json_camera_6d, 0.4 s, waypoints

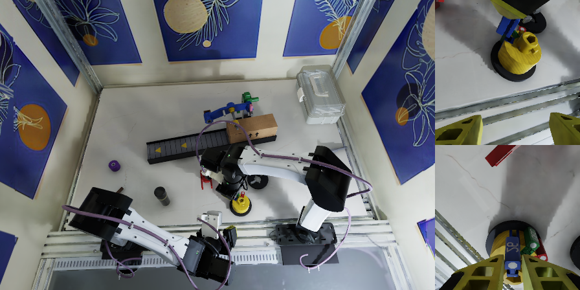R 47 167 900, 0 53 85, 53 -72 45, 12. L 22 274 842, 43 -28 86, 89 -4 -45, 50. Camera 941, -3 -53 -85
{"right": {"position": [0.047, 0.167, 0.900], "rotation": [-0.851, -0.446, 0.277, 0.525, -0.722, 0.450], "gripper": 0.012}, "left": {"position": [0.022, 0.274, 0.842], "rotation": [-0.161, -0.958, -0.236, 0.890, -0.038, -0.454], "gripper": 0.050}}

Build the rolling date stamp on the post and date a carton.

{"right": {"position": [0.051, 0.167, 0.899], "rotation": [-0.848, -0.444, 0.288, 0.529, -0.723, 0.444], "gripper": 0.001}, "left": {"position": [0.022, 0.274, 0.842], "rotation": [-0.150, -0.960, -0.238, 0.896, -0.030, -0.444], "gripper": 0.050}}
